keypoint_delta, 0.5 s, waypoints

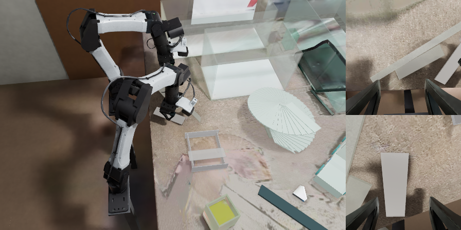R -6 1025 745, -1 100 -2, -37 -3 -93, 68. L -16 922 935, 24 97 2, 11 -1 -99, 60. Camera 1082, 0 81 58, 100 0 0

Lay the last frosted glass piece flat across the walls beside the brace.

R493508517510497508496503504 L500500500499500504500500495
